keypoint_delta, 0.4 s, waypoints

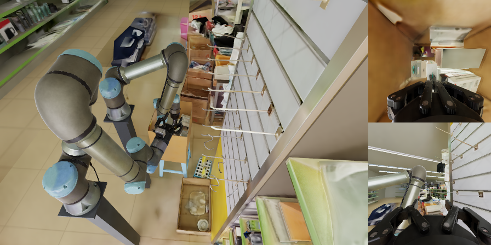R -49 719 686, 39 -18 90, 92 0 -40, 80. L -71 1191 1027, -1 100 0, 15 0 99, 3. Camera 2009, 0 75 66, 100 0 0

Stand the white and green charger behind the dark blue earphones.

R500500500 L503578499500499496501499505
